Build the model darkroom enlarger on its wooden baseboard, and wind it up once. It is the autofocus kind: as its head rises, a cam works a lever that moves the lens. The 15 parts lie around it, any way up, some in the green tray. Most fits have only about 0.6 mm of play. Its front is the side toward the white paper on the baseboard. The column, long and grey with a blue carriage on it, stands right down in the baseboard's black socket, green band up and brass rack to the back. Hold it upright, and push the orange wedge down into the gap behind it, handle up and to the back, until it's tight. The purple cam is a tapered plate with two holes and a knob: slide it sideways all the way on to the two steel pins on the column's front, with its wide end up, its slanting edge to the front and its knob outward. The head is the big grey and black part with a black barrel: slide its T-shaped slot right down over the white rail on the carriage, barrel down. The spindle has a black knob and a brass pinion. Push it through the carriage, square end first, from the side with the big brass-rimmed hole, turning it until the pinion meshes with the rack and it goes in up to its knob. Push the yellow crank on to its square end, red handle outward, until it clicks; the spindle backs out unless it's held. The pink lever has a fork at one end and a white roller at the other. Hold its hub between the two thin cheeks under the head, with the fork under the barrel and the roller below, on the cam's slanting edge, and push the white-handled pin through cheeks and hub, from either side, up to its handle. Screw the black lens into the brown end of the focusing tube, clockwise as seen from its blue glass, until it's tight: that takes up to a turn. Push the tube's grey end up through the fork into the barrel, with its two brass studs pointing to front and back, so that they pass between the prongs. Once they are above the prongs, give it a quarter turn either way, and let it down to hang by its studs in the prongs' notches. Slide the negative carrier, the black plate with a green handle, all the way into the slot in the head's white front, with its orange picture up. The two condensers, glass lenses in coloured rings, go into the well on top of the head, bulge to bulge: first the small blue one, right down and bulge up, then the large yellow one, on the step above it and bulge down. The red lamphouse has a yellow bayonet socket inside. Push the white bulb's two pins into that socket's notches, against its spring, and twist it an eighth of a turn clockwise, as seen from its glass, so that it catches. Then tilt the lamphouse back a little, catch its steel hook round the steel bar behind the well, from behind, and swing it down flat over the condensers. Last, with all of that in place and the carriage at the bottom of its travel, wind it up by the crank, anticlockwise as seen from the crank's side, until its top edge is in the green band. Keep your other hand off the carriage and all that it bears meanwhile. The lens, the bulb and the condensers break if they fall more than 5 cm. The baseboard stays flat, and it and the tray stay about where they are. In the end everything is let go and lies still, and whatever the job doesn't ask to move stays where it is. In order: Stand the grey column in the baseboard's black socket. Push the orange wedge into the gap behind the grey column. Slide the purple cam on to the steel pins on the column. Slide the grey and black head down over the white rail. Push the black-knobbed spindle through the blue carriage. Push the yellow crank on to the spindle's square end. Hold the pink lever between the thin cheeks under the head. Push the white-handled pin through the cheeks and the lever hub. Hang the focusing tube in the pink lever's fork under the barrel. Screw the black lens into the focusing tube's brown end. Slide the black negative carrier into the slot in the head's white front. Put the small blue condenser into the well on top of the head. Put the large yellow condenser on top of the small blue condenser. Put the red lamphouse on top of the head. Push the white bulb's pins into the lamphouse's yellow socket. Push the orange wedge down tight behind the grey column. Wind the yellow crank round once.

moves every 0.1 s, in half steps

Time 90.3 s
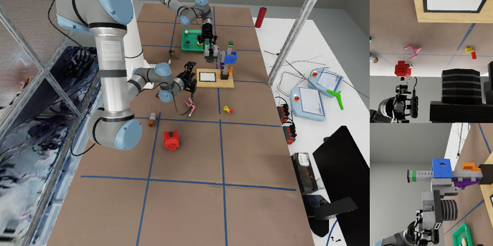C555 R515691488552510585496600491072 L537689534497527404600500497043

L499484550
L501480564
L500478572
L501482564
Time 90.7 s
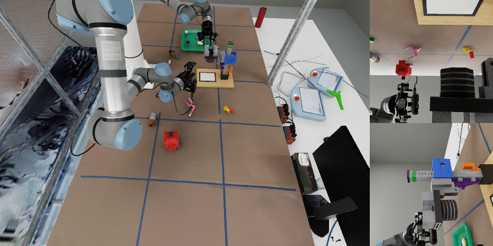C555 R515691488552510585496600491072 L537687541497526404600500497043

L500484554
L500490538
L499494524
L499496512
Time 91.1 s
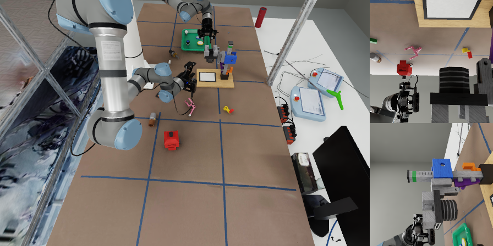C555 R515691488552510585496600491072 L538685546497526404600500497043

L499498506
L498498502
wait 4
L494506505500506496500
L489512511499510492500
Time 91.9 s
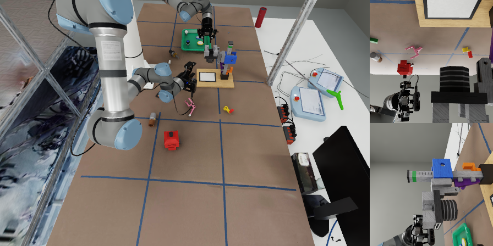C555 R515691488552510585496600491072 L537685547496526404600499496043

L471526527496526480500
L455542545493538471500
L421554567489560457500
L388562584486580447500
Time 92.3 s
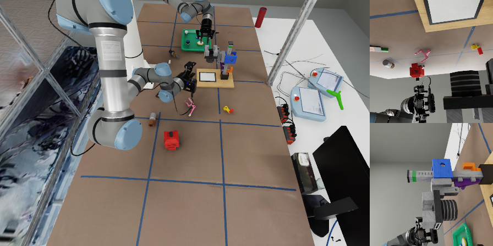C555 R515691488552510585496600491072 L532689551484524404597488481043

L353564594486596443500
L328562601488610441500
L314562605494618444500
L308564607502622445500
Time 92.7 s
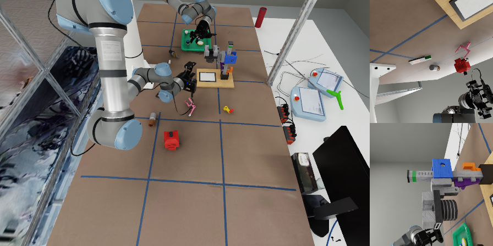C555 R515691488552510585496600491072 L512696562451527418575465444043

L317568610512624446505
L325574613520624447505
L349578613530620442506
L371580612538616440506
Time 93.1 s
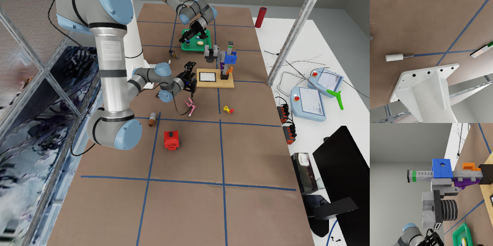C555 R515691488552510585496600491072 L489704576424546454528460413048

L403582607545608431500
L428584600548602424500
L451580588551592414500
L466574574550584406500
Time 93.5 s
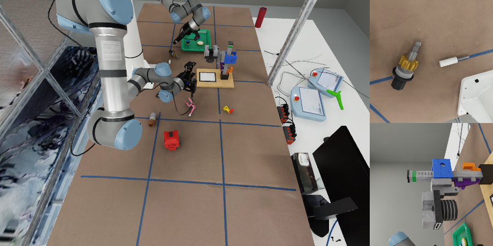C555 R515691488552510585496600491072 L478714589432573499477478405049

L470562558546572401500
L469550546539564395500
L452540537529554396500
L435530533519550397500
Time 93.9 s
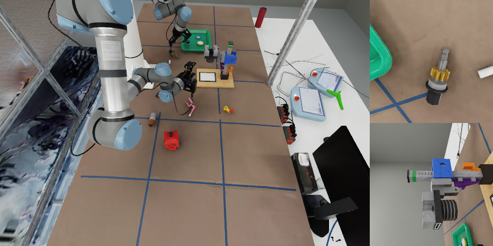C555 R515691488552510585496600491072 L473722596471591530448511415049

L423526534506548407500
L414524538499550416500
L427522534490552429500
L441522531485552439500
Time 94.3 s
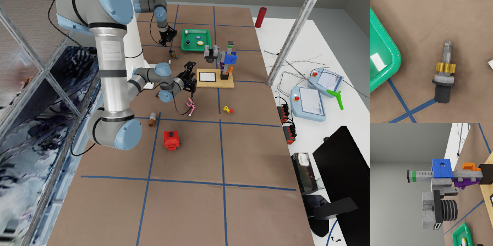C555 R515691488552510585496600491072 L464725601512594533440533428049

L460516522485544453500
L475512515486536465500
L485508508491524477500
L492504503495516487500
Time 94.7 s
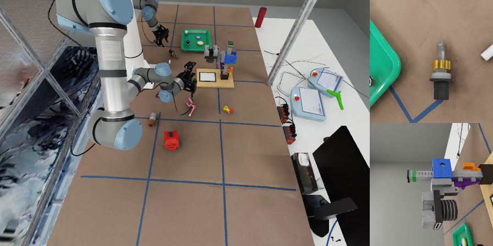C555 R515691488552510585496600491072 L460727604532592525435540436049

L494502501497508492500
L496502500498504496500
hold
hold
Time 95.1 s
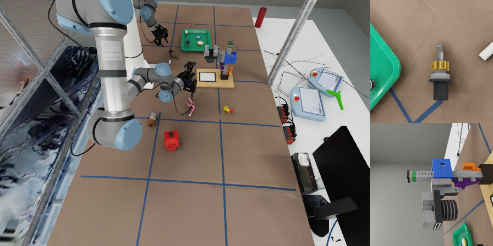C555 R515691488552510585496600491072 L460727604535591523434541437049

hold
hold
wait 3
L508506497
L513514495502500500500
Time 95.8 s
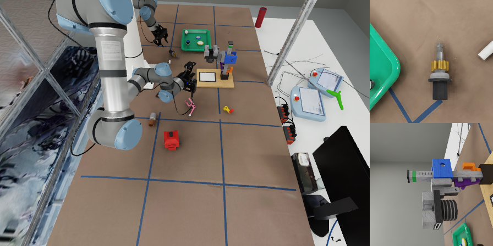C555 R515691488552510585496600491072 L460728604535591522434541437049

L531532489504500498500
L545550485
L551560486
L551566490504500498500
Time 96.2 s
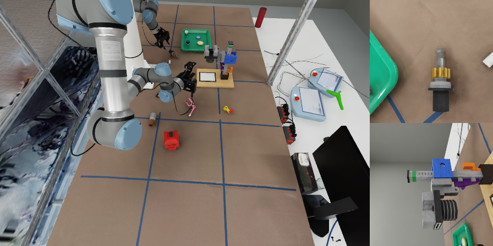C555 R515691488552510585496600491072 L464732602536590523434542437049

L544564497
L537560504
L531556509
L525554511
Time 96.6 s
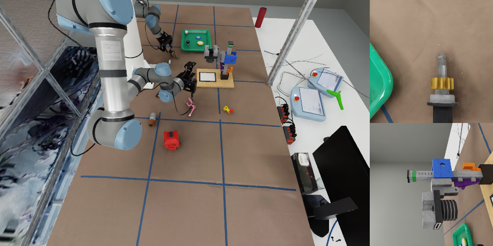C555 R515691488552510585496600491072 L469740602536590524435543438049

L521544510
L515536510
L511524509
L507516505
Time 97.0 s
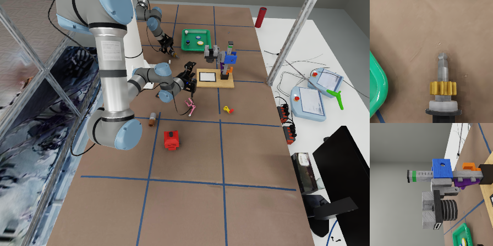C555 R515691488552510585496600491072 L471744603536590524435543438049

L504510504
L504506504
L502504502
hold
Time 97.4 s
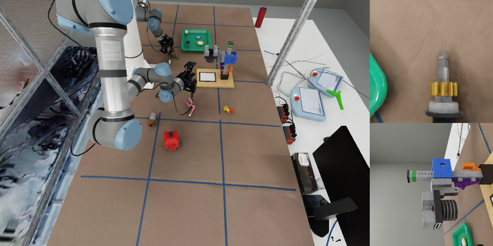C555 R516691488552510585496600491072 L471745604536590524435543438049

hold
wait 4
L500498500500500500460
L500498500500500500460
L500498500500500500460
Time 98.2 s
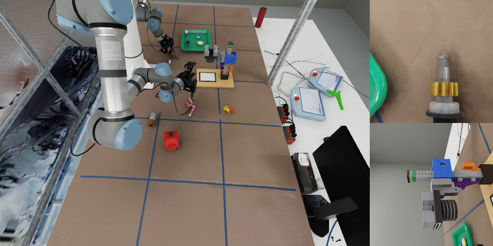C555 R516691488552510585496600491072 L471745604536590525435543438041

hold
L500498500500500500467
L500498500500500500473
L500500500500500500473
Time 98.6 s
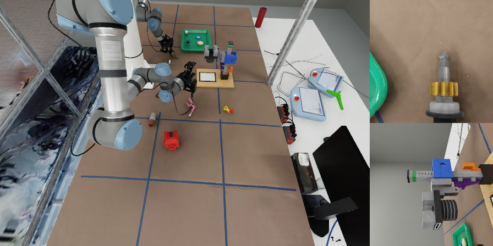C555 R515691488552510585496600491072 L471745604536590525435543438027

L500500500500500500473
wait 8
R506500499500498502500
R512502497500494504500
R529510487503484512492
R546518477504476520492
R570536456506464534489
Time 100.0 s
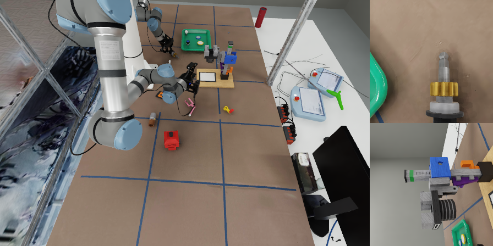C555 R518692487547511588493599492070 L471745604536590525435543438027

R590552438505454546489
R602566423502444560489
R609576410499438568493
R601570415492432577491
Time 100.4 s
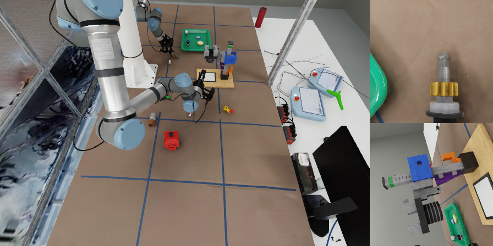C555 R529699480523516596472596490060 L471745604536590525435543438027

R594558421485426580492
R573544434468424580491
R558532443456422577493
R544532443435428569493
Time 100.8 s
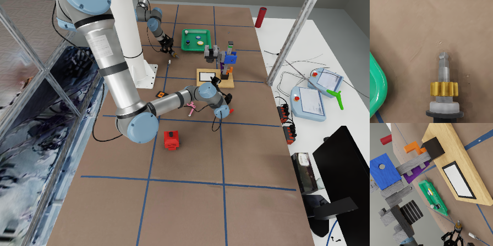C555 R538705473484526595448580470052 L471745604536590525435543438027

R538534442418434559494
R547548431400450545500
R554554426393462532500
R552546438411476518500
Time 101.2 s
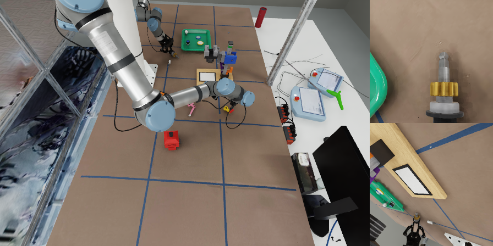C555 R542710466455551573446550432048 L471745604536590525435543438027

R564548437412492505500
R553538452436500499500
R571548448427510492500
R593556448420526483500
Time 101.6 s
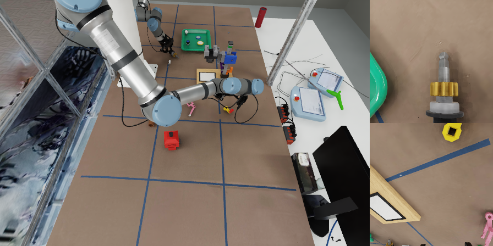C555 R548716460451570552447524419048 L471745604536590525435543438027

R611564444413538475500
R617560451420546470500
R616554457432550467500
R595540472451544471500
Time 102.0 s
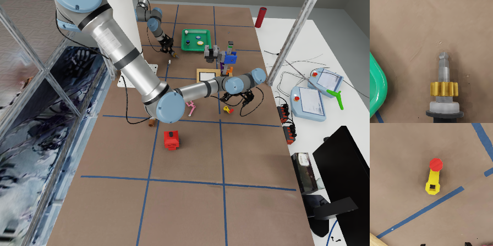C555 R561723453467589532436503424048 L471745604536590525435543438027

R574530482465536476500
R549518491478524484500
R530510497489514489500
R516506500493508495500
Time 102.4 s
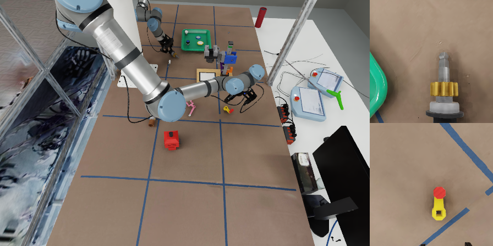C555 R568726451477594525427501432048 L471745604536590525435543438027

R508504501
hold
hold
hold
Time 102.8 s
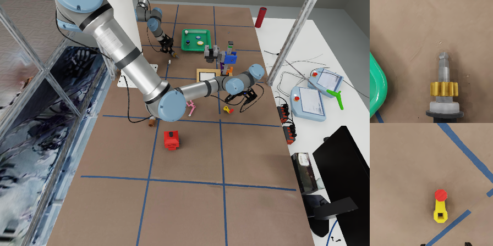C555 R569726452479595524426501433048 L471745604536590525435543438027

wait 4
R500508498
R502518496
R507544491
R511566489
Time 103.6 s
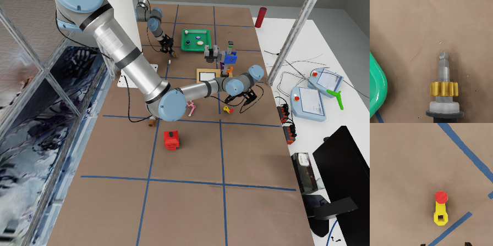C555 R569729451479595524426500432048 L471745604536590525435543438027

R509576491
R507582493
R500576500
R496568504
